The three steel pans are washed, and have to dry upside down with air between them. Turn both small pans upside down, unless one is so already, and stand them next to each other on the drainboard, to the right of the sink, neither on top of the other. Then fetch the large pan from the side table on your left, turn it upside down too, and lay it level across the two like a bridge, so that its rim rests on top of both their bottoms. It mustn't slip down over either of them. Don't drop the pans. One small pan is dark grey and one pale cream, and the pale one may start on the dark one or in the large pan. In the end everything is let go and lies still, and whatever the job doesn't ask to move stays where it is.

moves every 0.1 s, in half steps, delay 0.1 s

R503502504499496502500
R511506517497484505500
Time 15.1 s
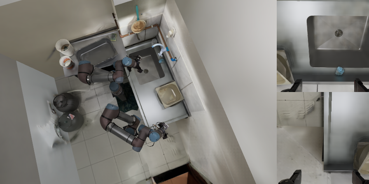C580 R564847218548587513469503595088 L504851384545588517466499594088

R522512539493468512500
R535522570488446521500
R548534602483424530500
R557552639480402537500
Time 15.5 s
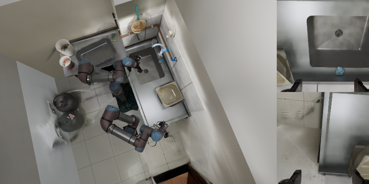C580 R566849222543589516458503591088 L504851384545588517466499594088

R560570675475384541500
R556590712473370544500
R543612744469358547500
R525592697476388535500
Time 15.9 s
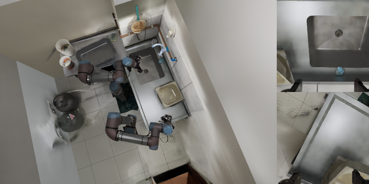C580 R573856241518596522422501563088 L504851384545588517466499594088

R508606713474386534500
R488618724474384534500
R485596679478410527500
R468610693477404529500
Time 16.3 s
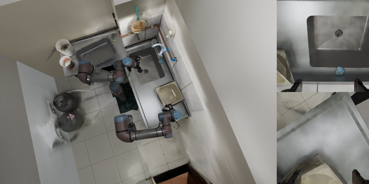C580 R575868267494599514402491519088 L504851384545588517466499594088

R452614693478404527500
R441620693478404527500
R434612676479414525500
R444590638485432519500
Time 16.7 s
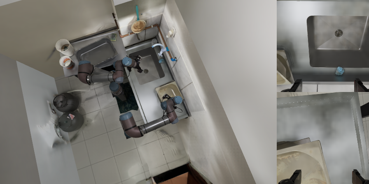C580 R571882290480598500404480481088 L504851384545588517466499594088

R458562591490454513500
R475536553493474508500
R487520527497486505500
R493510512499494502500
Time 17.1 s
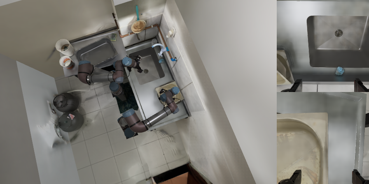C580 R565890303475596490412473462088 L504851384545588517466499594088

R497504505
hold
hold
hold
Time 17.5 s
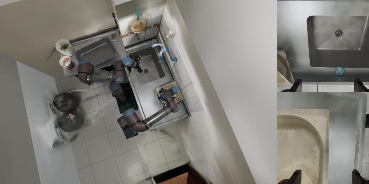C580 R564891304474596489413472460088 L504851384545588517466499594088

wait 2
R498512499498500499478
R495524497498500499478
R493532496498500499478
R493538496
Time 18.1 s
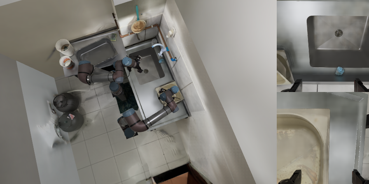C580 R564892304475596488413472460081 L504851384545588517466499594088

R493536496500502500492
R493534496
R493528496
R493524496500502500489
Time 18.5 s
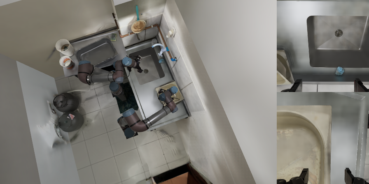C580 R563897303475596488413472460066 L504851384545588517466499594088

R493522496500500500489
R495520497500500500489
R495518497
R495516497
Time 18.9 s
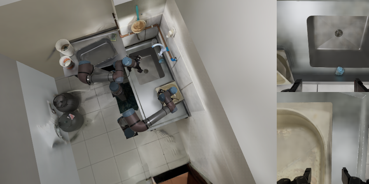C580 R562901303474596488413472460055 L504851384545588517466499594088

R495514497
R495512497
R497510498
R497510498
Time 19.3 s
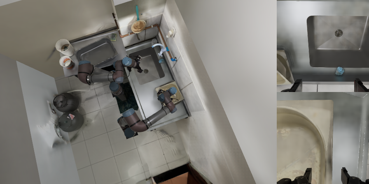C580 R562903303474596488413471460055 L504851384545588517466499594088

R497508498
R497506498
R498506499
R498504499
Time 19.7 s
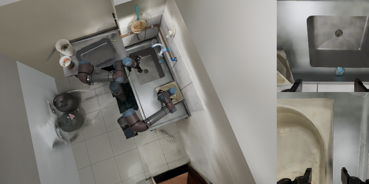C580 R562905302474596488413471460055 L504851384545588517466499594088

R498504499
R498504499
R498504499
R498504499
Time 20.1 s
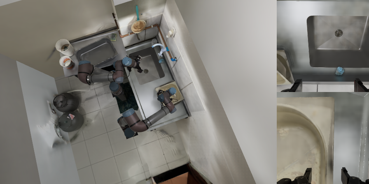C580 R561905302474596488413472460055 L504851384545588517466499594088

R498504499
R498504499
R497504498
R497504498
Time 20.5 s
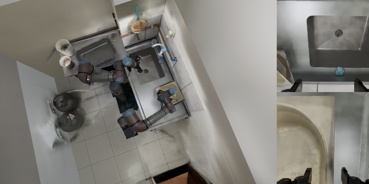C580 R561906302474596488413472460055 L504851384545588517466499594088

hold
hold
hold
hold
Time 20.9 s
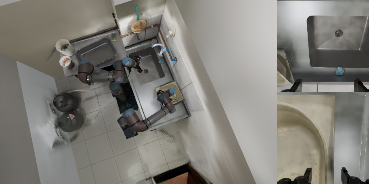C580 R561907302474596488413471460055 L504851384545588517466499594088

hold
hold
hold
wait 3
R502500501500500500460
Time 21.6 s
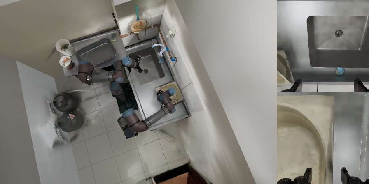C580 R561907302475596488413472460055 L504851384545588517466499594088

R502500501500500500460
R500500500500500500460
R500500500
R500502500500500500460
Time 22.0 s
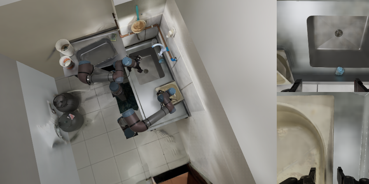C580 R561907302475596488413472460033 L504851384545588517466499594088

R500502500500500500475
R500502500500500500484
R500502500500500500484
R500502500500500500484
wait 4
R500486500505502491490
R502470501507502483490
R497442501514502471490
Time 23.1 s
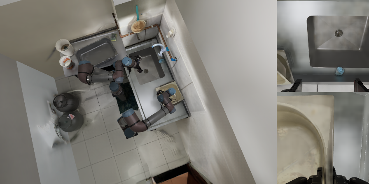C580 R561906302475596489412473460016 L504851384545588517466499594088

R494416499517504461490
R483390497519508453490
R471372495520512452490
R453368494518524455490
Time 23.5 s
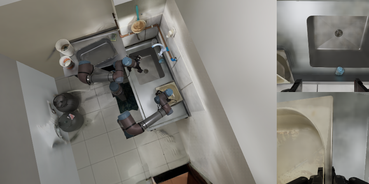C580 R560898302489599495409488461015 L504851384545588517466499594088

R438368493515532460490
R422388493510544469490
R413404495508552477490
R418430496505550487490
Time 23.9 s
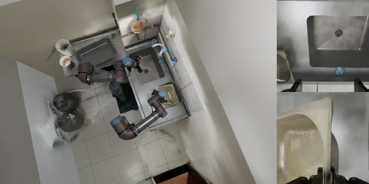C580 R553883302506600501404506472015 L504851384545588517466499594088

R427452496502546492490
R437466497502540497490
R444476498501536498490
R460484498500528500490
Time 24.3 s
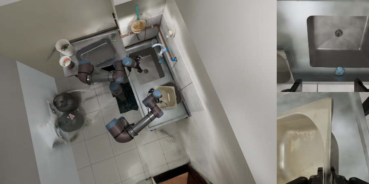C580 R544876301510599501401510491015 L504851384545588517466499594088

R460486498501526503490
R462486499501528503490
R458484502501530503490
R458484502503530504490
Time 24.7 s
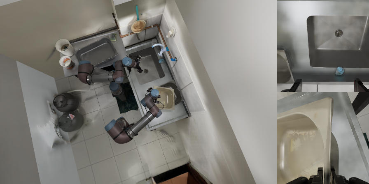C580 R539874301509600500400509503015 L504851384545588517466499594088

R457484503502532505490
R454484504503534506490
R454484504502536508490
R460486505502532508490
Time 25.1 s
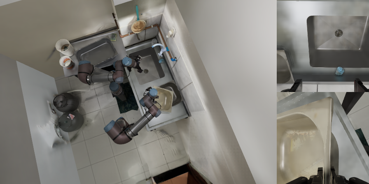C580 R534873302507600500402507516015 L504851384545588517466499594088

R460484505502532508490
R459484504504534509490
R456484505504536509490
R463486505504530509490
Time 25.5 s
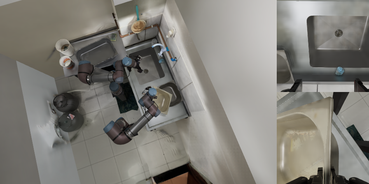C580 R528871302503600500405503531015 L504851384545588517466499594088

R462488506506532510490
R461488508507534513490
R463488509507534513490
R461488513511540517490
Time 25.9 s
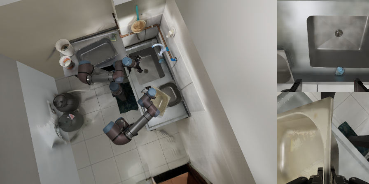C580 R524870303499600502409498542015 L504851384545588517466499594088

R459488516514544519490
R468490512514536517490
R467492514515540518490
R466492516518542521490
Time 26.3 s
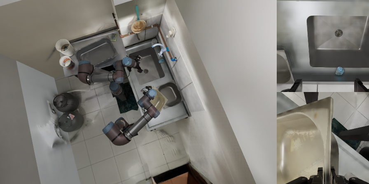C580 R520869305492599507418489556015 L504851384545588517466499594088

R464492519520546525490
R465492522524548527490
R470494525530548528490
R474494527535546528490
